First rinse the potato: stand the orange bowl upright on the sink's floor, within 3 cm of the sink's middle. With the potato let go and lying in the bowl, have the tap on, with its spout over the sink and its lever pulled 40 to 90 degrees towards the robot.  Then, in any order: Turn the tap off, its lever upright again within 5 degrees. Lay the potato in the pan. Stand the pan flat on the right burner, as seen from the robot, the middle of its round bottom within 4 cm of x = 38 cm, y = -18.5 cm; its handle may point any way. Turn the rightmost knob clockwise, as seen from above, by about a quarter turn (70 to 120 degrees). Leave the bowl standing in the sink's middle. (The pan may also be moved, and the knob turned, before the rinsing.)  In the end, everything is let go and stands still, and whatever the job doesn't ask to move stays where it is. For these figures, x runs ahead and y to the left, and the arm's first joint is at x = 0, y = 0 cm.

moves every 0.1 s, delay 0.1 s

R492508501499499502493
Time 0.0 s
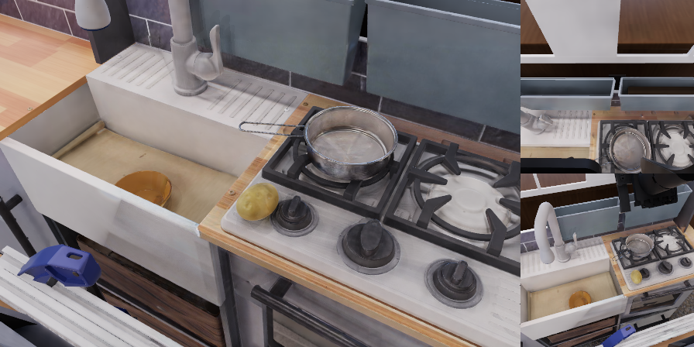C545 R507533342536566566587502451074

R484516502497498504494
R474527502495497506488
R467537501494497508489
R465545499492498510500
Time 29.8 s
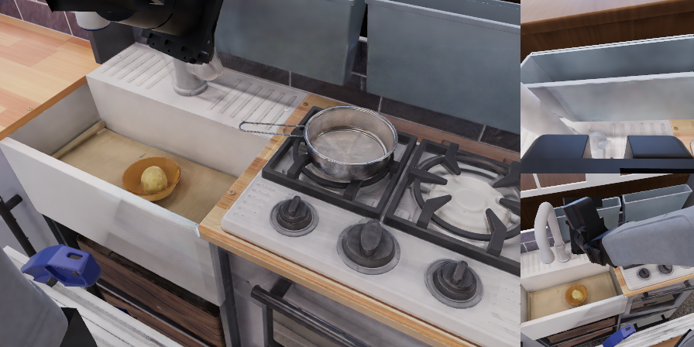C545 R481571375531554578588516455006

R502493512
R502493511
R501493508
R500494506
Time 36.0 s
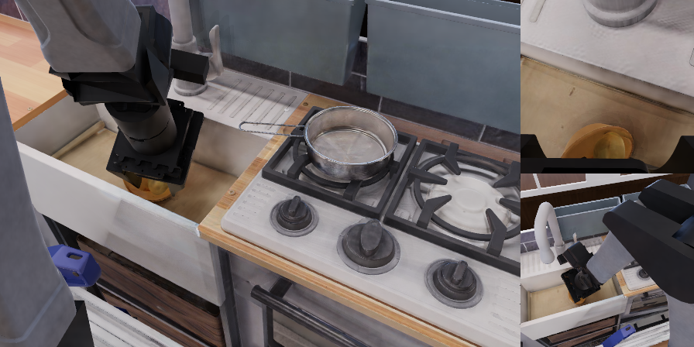C545 R461610355492587549597518484047

R499499507
R499499507
R499499507
R499499506
R499499505
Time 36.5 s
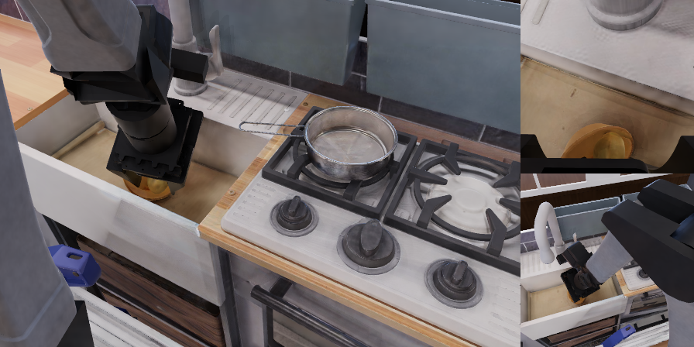C545 R460610356491587549597518485047

R500499503
R500499502
hold
hold
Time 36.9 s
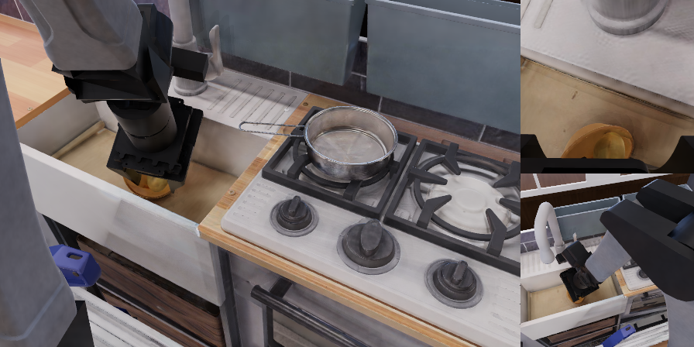C545 R460610357491587549597519485047

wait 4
R501499505500501500494
R502499510500501500494
R502499508500501500460
R501500502499500500461
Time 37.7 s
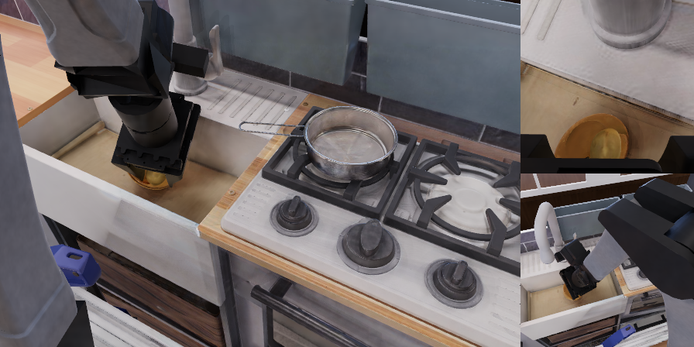C545 R460610360491586551597519485033

R501502496498500500473
R501502495498500500494
R501503495
R501502495
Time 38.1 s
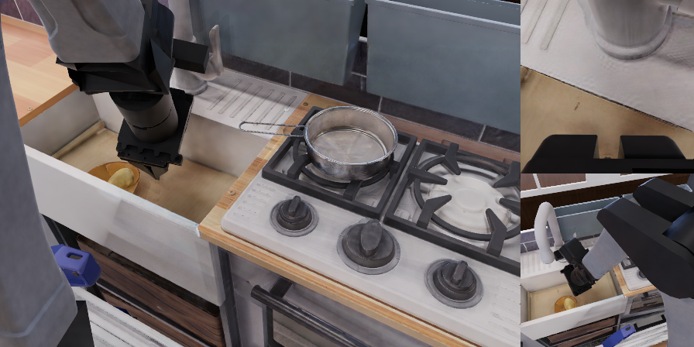C545 R460610360491586551597519485000

R501502496
R501495497
R501488498
R500480502501501500500
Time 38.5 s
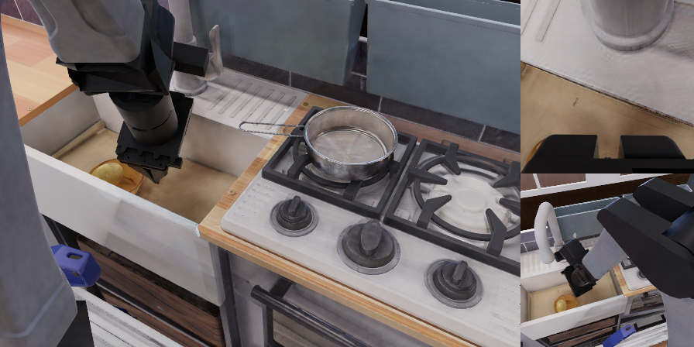C545 R460610358491587548597518485000

R500471508504501501500
R501457513508507503500
R502449514509512506500
R502452512509515507500
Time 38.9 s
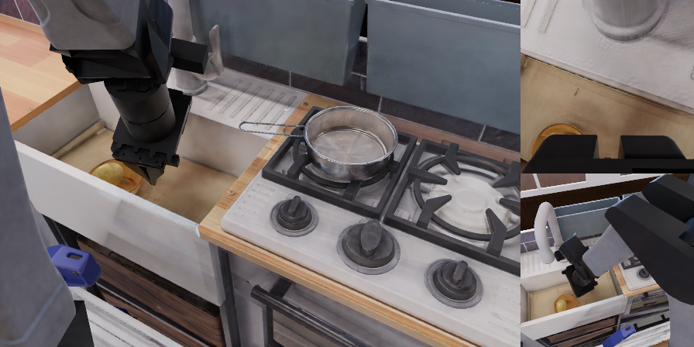C545 R460606356491589545597519483000

R503458511508515507500
R503471509506511505500
R502480508505507504500
R502485508504505502500
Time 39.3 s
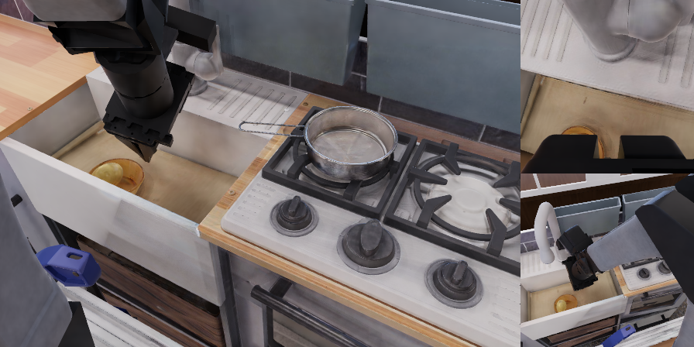C545 R460597357491587549593524473000

R502485507504504502500
R503485508504503501500
R503485508505503501500
R502487508505502501500
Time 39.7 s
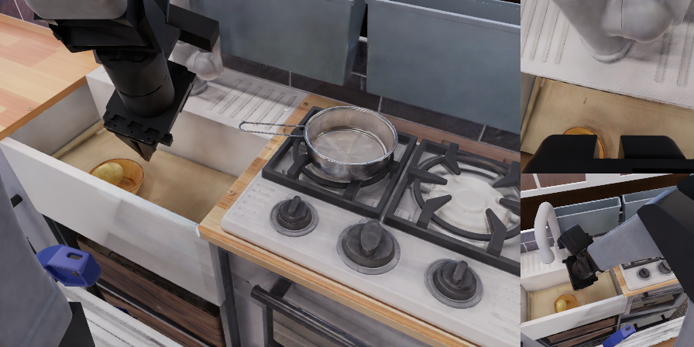C545 R460596357492586550592525471000

R501491505503501500500
R500496503
R500499502
hold
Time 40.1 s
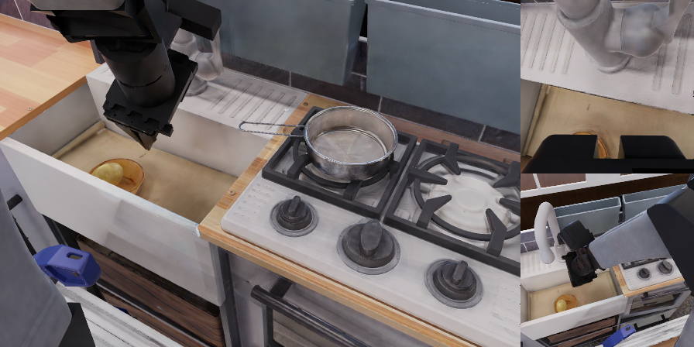C545 R461594359492585552592527471000

hold
R488503498499500507522
R476507496499500513522
R477507496498500512517
R475514490496499514521
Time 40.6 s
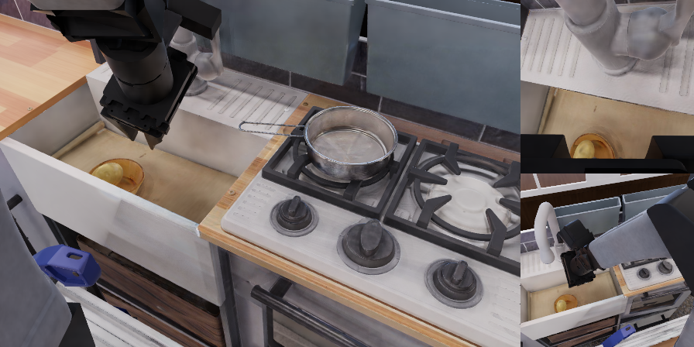C545 R458593360488583555590533471023

R473519486494499514524
R472523484493498515512
R473529479490498514500
R478528478490498510500
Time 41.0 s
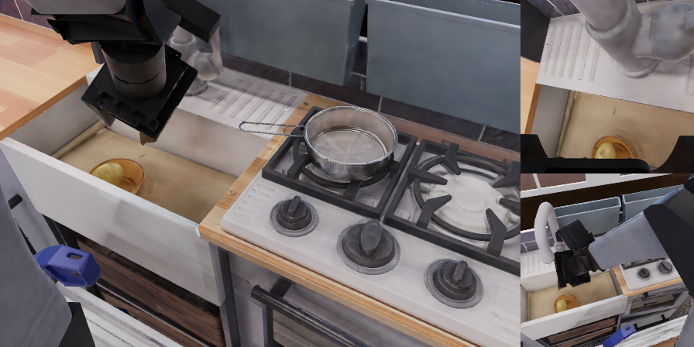C545 R453592362478579557585545471045

R482527480491498508500
R485526482492498507500
R486528482491498507500
R487530481491498507500
